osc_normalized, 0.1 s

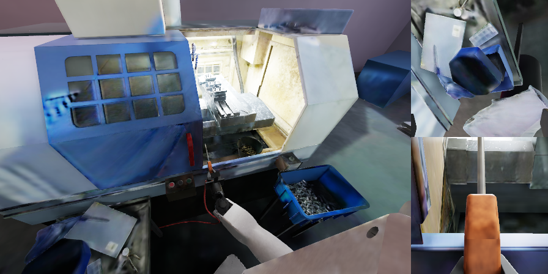R 507 -316 -143, 89 -46 -1, -46 -89 1, 21. L 281 312 205, 34 -5 -94, -64 72 -27, 89. Base. Head -41 43. Camera 184 7 554, 55 -48 -69, -66 -75 0

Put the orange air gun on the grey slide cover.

[0.000, 0.001, 0.016, 0.002, 0.016, 0.001, 1.00, 0.000, 0.000, 0.000, 0.000, 0.000, 0.000, -0.99, 0.000, 0.000, 0.000, 0.000, 0.000]
